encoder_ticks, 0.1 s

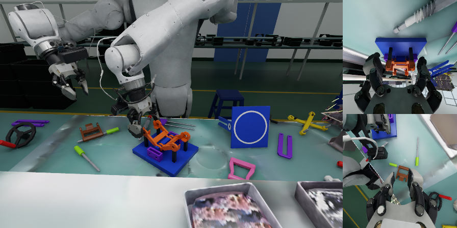R joints -98 -20 109 -123 -5 -24 74, 339 -285 184, 27 48 -84, 78 -62 -11, 35. L joints 163 112 -142 -69 8 -36 -63, 371 -61 68, 20 26 -94, -80 60 -1, 92. Camera 844 18 394, -87 0 -49, 0 100 0
928,1818,3288,651,1990,1779,2893,35,3904,3319,427,1260,2136,1634,1334,92

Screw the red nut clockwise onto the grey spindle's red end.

894,1828,3327,628,2024,1821,2956,33,3889,3316,417,1249,2123,1633,1325,94
